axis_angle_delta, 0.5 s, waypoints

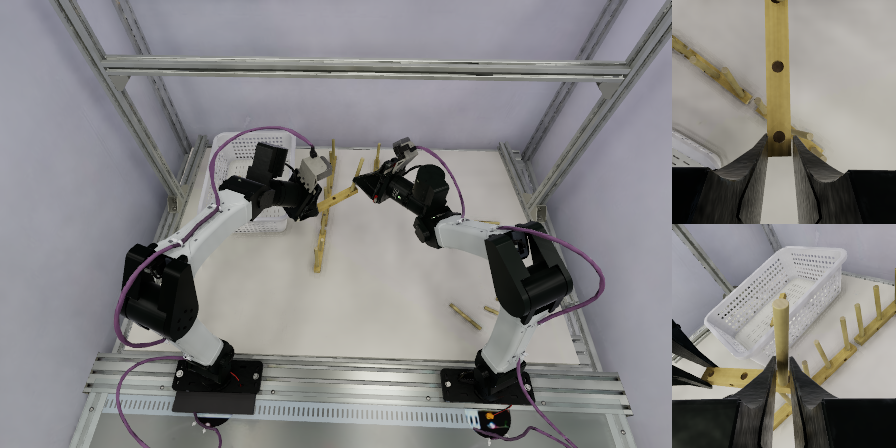R 430 -7 229, 63 78 1, 71 -57 -41, 8. L 363 101 192, 43 -65 -63, -83 -55 1, 17. Camera -181 15 928, 56 3 -83, 4 -100 -1

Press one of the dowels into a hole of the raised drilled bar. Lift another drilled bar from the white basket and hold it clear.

right position: -0.1 0.1 -0.3; rotation: -0.70 0.70 0.16 0.7; gripper: 0.0
left position: 0.0 0.0 0.0; rotation: -0.61 -0.79 0.06 0.2; gripper: 0.0
